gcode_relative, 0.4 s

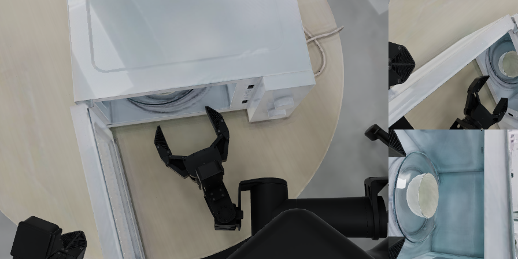R 396 -101 104, 97 -18 -14, -18 -98 0, 107. L 263 190 261, 29 -37 -88, -80 -60 -1, 0. Camera 176 13 979, 19 -12 -97, -55 -84 0

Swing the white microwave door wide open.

T1 G91 G1 X-46.3 Y-6.8 Z6.0 A-4.4 B0.6 C-0.6 S108.0
T2 G91 G1 X-0.1 Y-1.1 Z-8.6
